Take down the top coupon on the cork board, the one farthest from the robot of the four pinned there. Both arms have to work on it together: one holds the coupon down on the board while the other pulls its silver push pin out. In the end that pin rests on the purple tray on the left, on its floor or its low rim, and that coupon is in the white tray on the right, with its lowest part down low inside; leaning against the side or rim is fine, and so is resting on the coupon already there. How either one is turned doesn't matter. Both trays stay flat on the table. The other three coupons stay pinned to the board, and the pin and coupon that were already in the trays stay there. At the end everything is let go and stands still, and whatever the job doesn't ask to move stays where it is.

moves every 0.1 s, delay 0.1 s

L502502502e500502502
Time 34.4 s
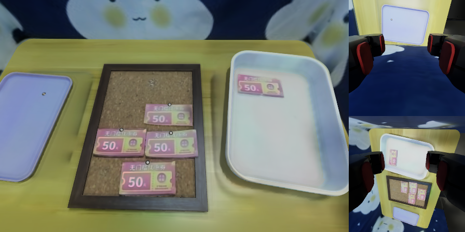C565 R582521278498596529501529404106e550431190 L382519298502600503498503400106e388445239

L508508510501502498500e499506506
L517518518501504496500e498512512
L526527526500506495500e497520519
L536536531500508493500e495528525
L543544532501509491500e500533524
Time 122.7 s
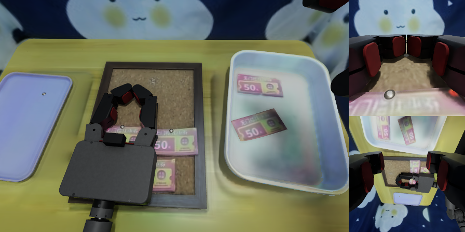C565 R550539296476597509496509400106e563435220 L472603324508505600600505492036e398574200

L500498499500500500540
L500499498500500500540
L500500495500500500540
L500500493500500500526e496500502
L499500491500500500507e496501502
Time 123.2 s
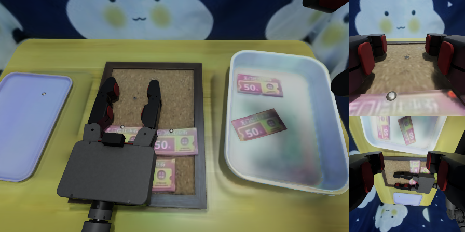C565 R550539296476597509496509400106e563435220 L471603322508505600600505492103e398574200

L499500491
L499501493
L499501495
L500500497
hold
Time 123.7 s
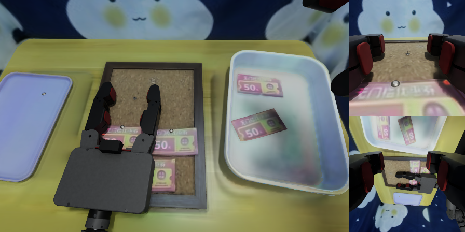C565 R550539296476597509496509400106e563435220 L470603319508505600600505492106e397575200

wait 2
L502501498
L503503496
L501504497
L500503499
L500502500
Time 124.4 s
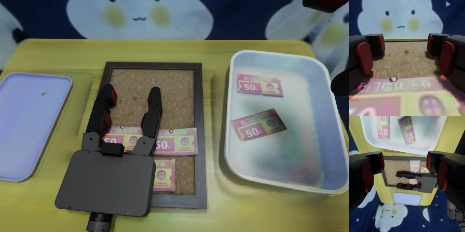C565 R550539296476597509496509400106e563435220 L471603318508505600600506492106e398575199

L500502500
hold
hold
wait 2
L500502500
L500503500
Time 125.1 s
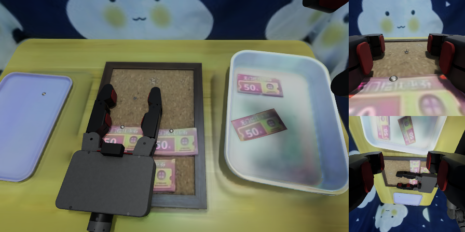C565 R550539296476597509496509400106e563435220 L471603318508505600600506492106e398575199

L500503500
L501503500
L500502500
hold
hold
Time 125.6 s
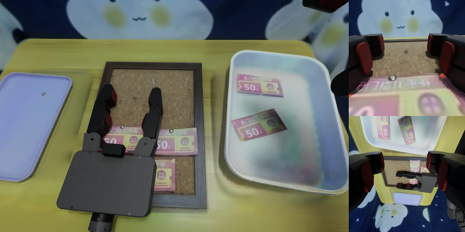C565 R550539296476597509496509400106e563435220 L471604318508504600599507492106e399574199

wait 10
L500499500
L501496500
L501496500500498499500
L502497500500496500500
L502498499499497501500
L500500500499498501500
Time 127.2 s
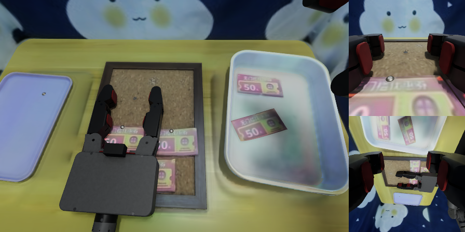C565 R550539296476597509496509400106e563435220 L472603318505505600600505495106e402574198

L500503500
L500504500
L500503500e503498506
L500503500e503498506
hold
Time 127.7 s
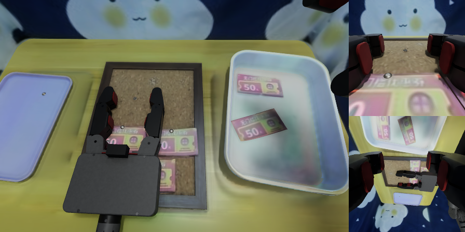C565 R550539296476597509496509400106e563435220 L472604318503506600600505497106e404573199

hold
hold
hold
L500500500500500500474
L500499500500500500474
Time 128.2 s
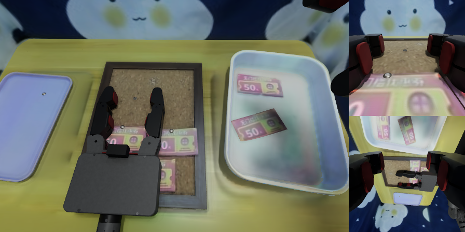C565 R550539296476597509496509400106e563435220 L472604318503505600600505497087e404573199

L500499500500500500485
L498500500500500500473
L498500501500500500490
L497499501500500501489
L499500500500500500488
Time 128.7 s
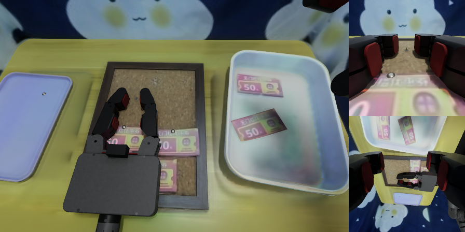C565 R550539296476597509496509400106e563435220 L472604318503506600600505496042e404573200

L500501500e503498505
L500500500500500500514
L500500500
L501498500500500500513
hold
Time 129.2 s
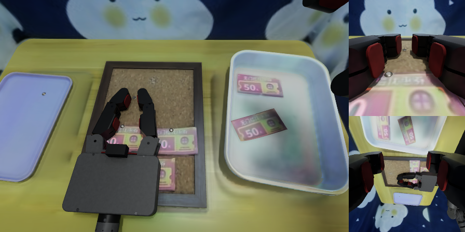C565 R550539296476597509496509400106e563435220 L472604318503506600600505496030e403573201

L500499500500500500507
hold
hold
L499499500500500500513
hold
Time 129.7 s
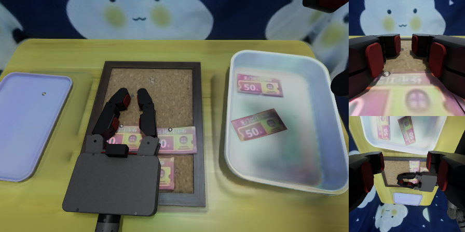C565 R550539296476597509496509400106e563435220 L472604318503506600600505496035e403573201

hold
L500500500500500500511
hold
L501500500501500500506
L500500500501500500512
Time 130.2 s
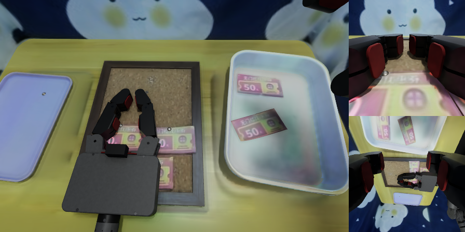C565 R550539296476597509496509400106e563435220 L472604318504506600600505496030e403573201

hold
L500500500500500500507
L500500500500500500511
hold
L500500500500500500511
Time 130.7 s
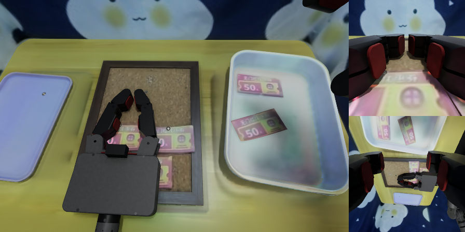C565 R550539296476597509496509400106e563435220 L472604318504505600600505496027e404573201

L500500500500500500506
hold
L500500500500500500513
hold
hold
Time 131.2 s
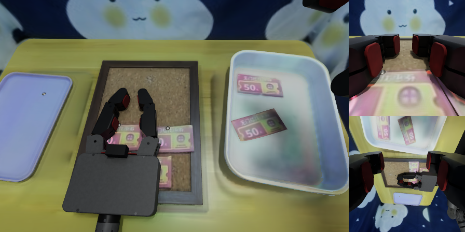C565 R550539296476597509496509400106e563435220 L472604318504505600600505496028e404573201

L500500500500500500513
hold
hold
L500500500500500500512
hold
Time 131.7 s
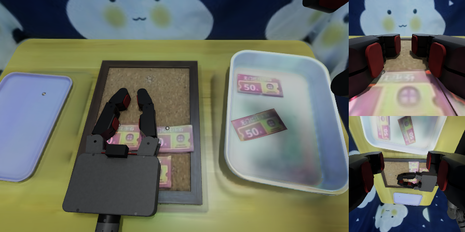C565 R550539296476597509496509400106e563435220 L472604318504505600600505496036e404573201

hold
L500500500500500500512
L500500500500500500508
L500498500500500500540
L500496500500500500540
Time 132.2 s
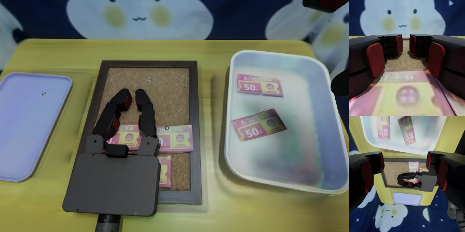C565 R550539296476597509496509400106e563435220 L471604318504505600600505496063e403573201

L500497500500500500540
L500499500500500500540
L500500500500500501513
hold
L500500500500500500505
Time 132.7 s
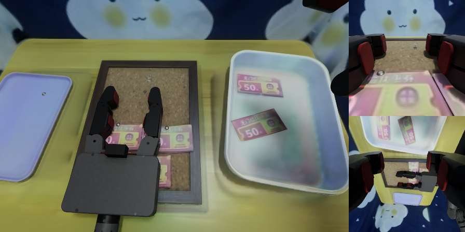C565 R550539296476597509496509400106e563435220 L472604318504506600600505496105e403573201

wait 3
L500501500
L500502500500501500500
L500503500
L500503500
L502501499
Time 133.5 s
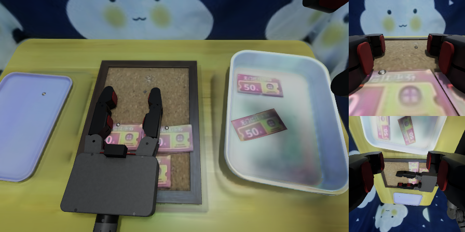C565 R550539296476597509496509400106e563435220 L471604318504505600600505496106e402573201

L502501497
L503501496
L503501495
L504501495
L504500495e502499503
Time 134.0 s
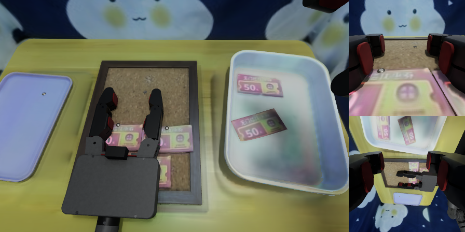C565 R550539296476597509496509400106e563435220 L472604317504505600600505496106e403573200

L503500495e501499504
L501501497
L501501498
hold
hold
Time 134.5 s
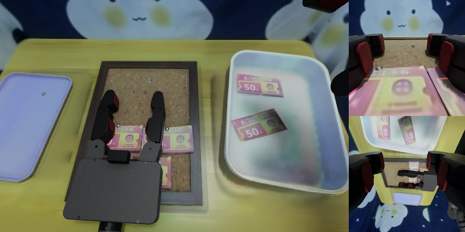C565 R550539296476597509496509400106e563435220 L473604315504505600600505496106e404573201

hold
L501497501
L501493503
L503493509500502501500
L506494514500504501500
L507496515500504500500
L506499516500504500500
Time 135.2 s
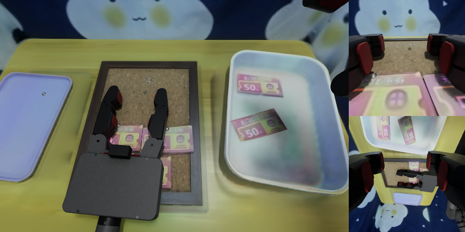C565 R550539296476597509496509400106e563435220 L476603317508506599600505492106e402573203

L505502512500503501500
L503505509500502501500
L502505505
L501505502
L500504501
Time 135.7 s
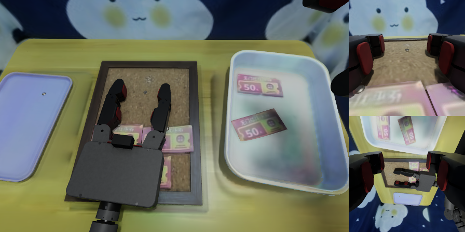C565 R550539296476597509496509400106e563435220 L478604322512507599599506488106e400572207

L500504500
L501502499
L502500499e503498505
L503500497e503498504
L502501497
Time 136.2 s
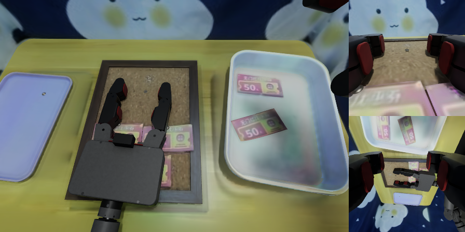C565 R550539296476597509496509400106e563435220 L478604323511506599599506488106e401571208

L504501496
L505500496
L504501496
L503501496
L502500498
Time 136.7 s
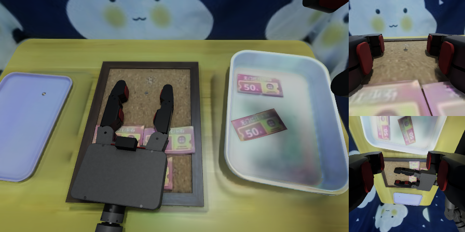C565 R550539296476597509496509400106e563435220 L479604321511506599599506489106e403571207

hold
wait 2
L501498500
L501496500
L500497501
L498497503
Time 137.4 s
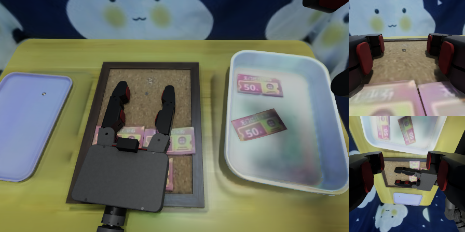C565 R550539296476597509496509400106e563435220 L480604320512506599599505488106e403571207

L498499503
L498501503
L499502502
L500503501
L500502500
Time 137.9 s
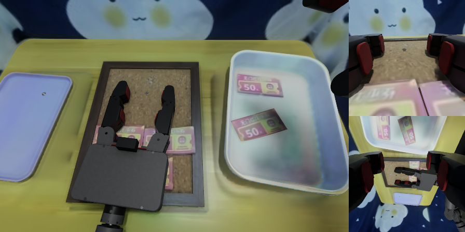C565 R550539296476597509496509400106e563435220 L480604321512506599599506488106e403571207

hold
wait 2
L500497500
L500494500
L499493500
L500493500502500500500
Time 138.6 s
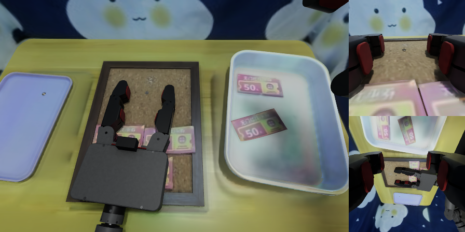C565 R550539296476597509496509400106e563435220 L480604321512507599599505488106e402571208

L498496503
L496498506
L497501505
L499502502
L501504500
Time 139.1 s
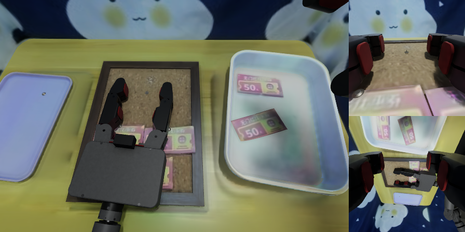C565 R550539296476597509496509400106e563435220 L479603322512505599599505488106e401571208

L500505500
L499504500
L500503500
hold
hold
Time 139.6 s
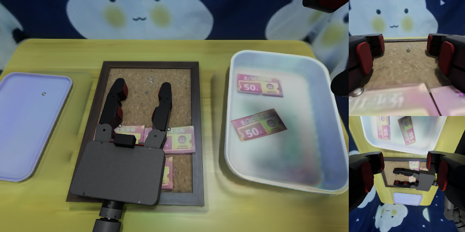C565 R550539296476597509496509400106e563435220 L478604323511505599599505488106e402571208

hold
hold
L502500499
L503500497
L503500497
L503499497
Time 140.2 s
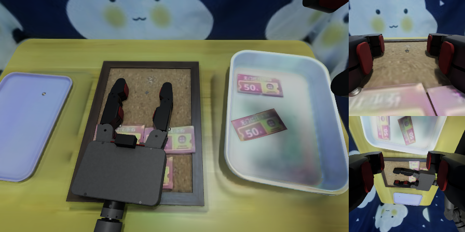C565 R550539296476597509496509400106e563435220 L479604323511505599599505488106e403571208

hold
hold
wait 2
L499500501500500501460
L498500501500500501460
L499500501500500500460
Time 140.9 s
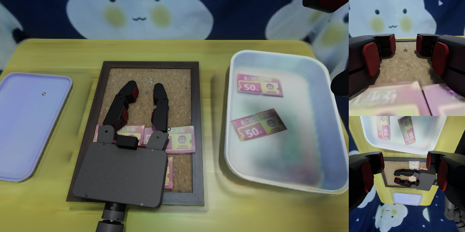C565 R550539296476597509496509400106e563435220 L480604322512505599599505488060e403571208

L500501501500500500460
L500501500500500500495
L500500500500500500485
L499500500
hold
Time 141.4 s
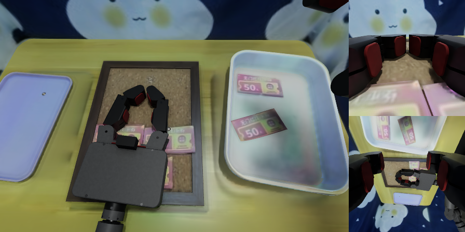C565 R550539296476597509496509400106e563435220 L479604322512505599599505488002e403571208

hold
L500500500
hold
hold
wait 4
L500500500500500500540
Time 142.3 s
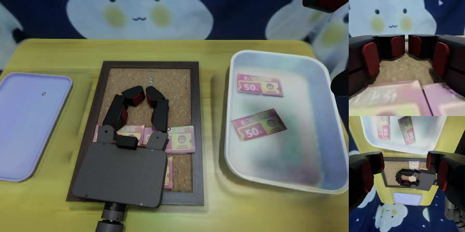C565 R550539296476597509496509400106e563435220 L479605322512505599599505488002e403571208

L500499500500500500540
L500499500500500500540
L500499500500500500540
L500498500500500500540
L500497500500500500525
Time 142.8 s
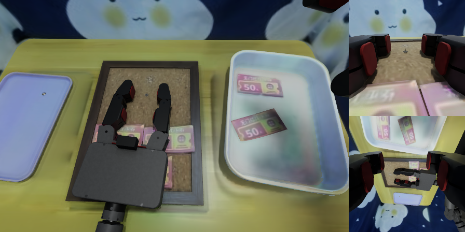C565 R550539296476597509496509400106e563435220 L480604322512505599599505488092e403571208

L500495501500500500507
L500494501
L500495503
L500496504
L501498504
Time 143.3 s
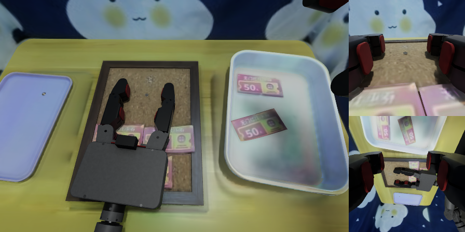C565 R550539296476597509496509400106e563435220 L480603322512505599599505488106e402571208

L501500504
L500500502
hold
Le499498505
Le500498505
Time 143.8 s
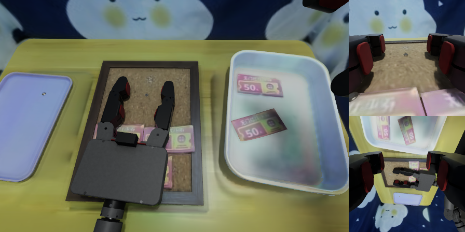C565 R550539296476597509496509400106e563435220 L480603323512505599599506488106e402571209

hold
hold
hold
hold
hold
hold
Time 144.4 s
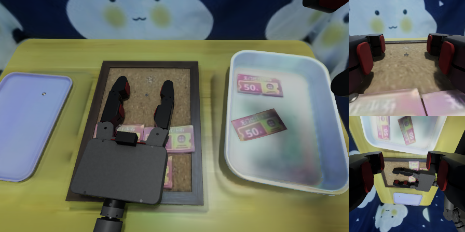C565 R550539296476597509496509400106e563435220 L480603324512505599599505488106e403570210

hold
L500504500
L500507500
L500507500
L500506500
L500505500
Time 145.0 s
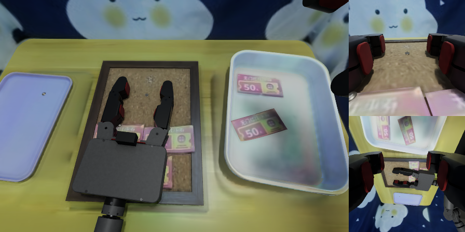C565 R550539296476597509496509400106e563435220 L479604325511505599599505488106e403570210

L500503500
L500502499
L501501498
L501501496
L501501495
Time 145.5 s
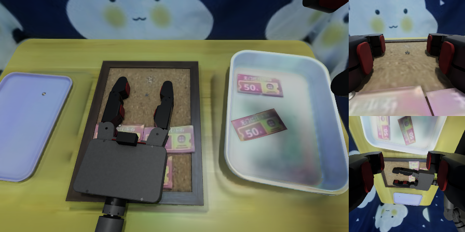C565 R550539296476597509496509400106e563435220 L479604324511504599599506488106e404570209

L501501494
L501501494
L502501495
L501501496
L501500498e498499505
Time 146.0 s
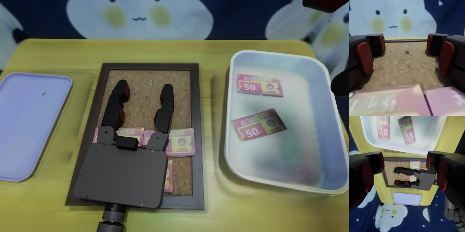C565 R550539296476597509496509400106e563435220 L479604322511504599599506489106e404571208

L500498499e498499506
hold
hold
hold
hold
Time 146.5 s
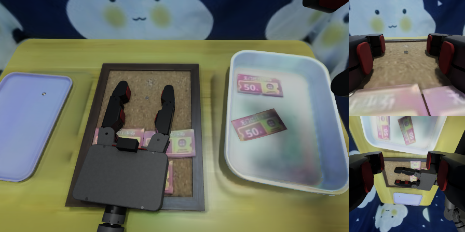C565 R550539296476597509496509400106e563435220 L480604321512505599599505488106e404570209

L500499500
L500498499499500500500
L500498498
L500498496
L499499495
L499500495
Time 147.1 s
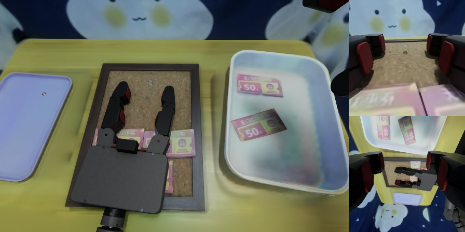C565 R550539296476597509496509400106e563435220 L480604320512505599599505488106e403571209

L500502497
hold
hold
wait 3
L500501500500500500460
L500501500500500500460
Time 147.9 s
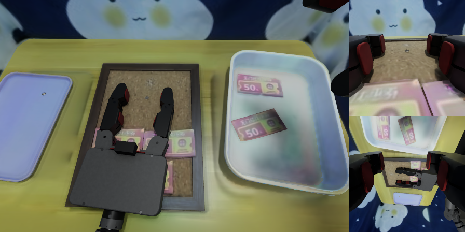C565 R550539296476597509496509400106e563435220 L479604319511505599599505488083e403571209

L500500500500500500460
L500500500500500501460
L500501500500500500496
L499501500500500500494
hold
